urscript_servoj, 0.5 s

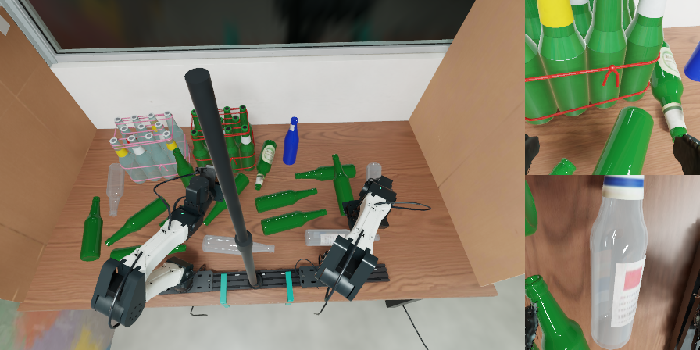R joints -36 64 50 -75 -4 51, 136 -340 142, 4 2 -100, -100 -5 -4, 92. L joints -26 59 29 6 -9 -8, 323 130 198, 88 -24 -40, -24 -97 5, 90. Camera -200 -23 1008, 55 -1 -84, -4 -100 -1
servoj([-0.6348, 1.1224, 0.8694, -1.3032, -0.0693, 0.8836]) # right
rq_move(0) # right
servoj([-0.4454, 1.0316, 0.5060, 0.1018, -0.1571, -0.1370]) # left
rq_move(6) # left

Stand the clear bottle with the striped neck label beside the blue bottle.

servoj([-0.6532, 1.1895, 0.8909, -1.3479, -0.1418, 0.9566]) # right
servoj([-0.2460, 0.6779, 0.4463, -0.1580, -0.1551, -0.1192]) # left
rq_move(3) # left
